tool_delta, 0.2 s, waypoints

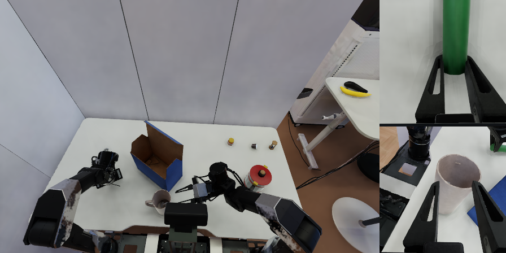R -19 696 207, -95 27 -16, -22 -22 95, 36. L -345 824 326, -18 93 33, 89 1 45, 24. Camera 853, 2 78 62, 100 -3 0

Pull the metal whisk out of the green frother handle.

R500500500500500500499 L491522464494494493477
